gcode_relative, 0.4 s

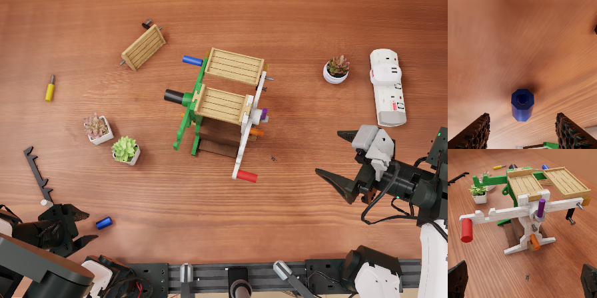R 211 -173 240, 51 75 -41, 83 -56 2, 79. L 117 325 41, 21 -45 -87, 91 41 2, 45. Camera 27 19 880, 30 0 -95, -3 -100 -1

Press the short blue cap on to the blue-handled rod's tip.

T2 G91 G1 X1.7 Y-4.2 Z-8.9 A-0.1 B0.1 C0.1 S44.7
